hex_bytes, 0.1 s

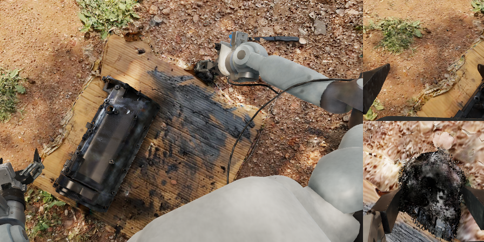R 82 1297 404, -37 92 16, 92 38 -7, 68. L -462 1107 103, -19 60 78, 96 -4 27, 101. Camera 1341, 0 98 18, 100 0 0

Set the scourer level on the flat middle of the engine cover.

7F97FE803800800800680800800800800800800000
